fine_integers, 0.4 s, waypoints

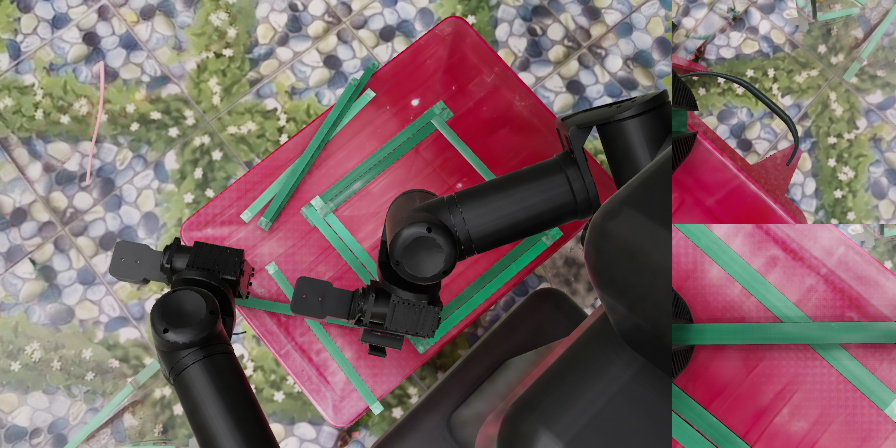R 223 80 18, 7 5 -100, 59 -81 1, 14. L 398 207 19, 0 0 -100, 59 -81 0, 14. Camera 158 220 1230, 17 -16 -97, -68 -73 0
22289,8002,1834,-29634,-9696,-1270,1407,39782,20703,1876,-29873,-9694,46,1437

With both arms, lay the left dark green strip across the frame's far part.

22268,7869,2871,-29586,-9671,-1212,631,39740,20479,2824,-29848,-9676,44,716
